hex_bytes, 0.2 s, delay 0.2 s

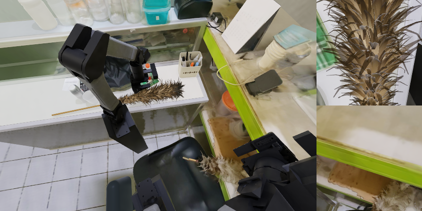R 280 395 9, 67 66 36, 47 0 -88, 74. L -146 630 429, 2 100 0, 23 -1 -97, 73. Camera 778, 0 90 44, 100 0 0

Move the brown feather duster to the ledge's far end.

8008008008008008000007F7806823800800800028
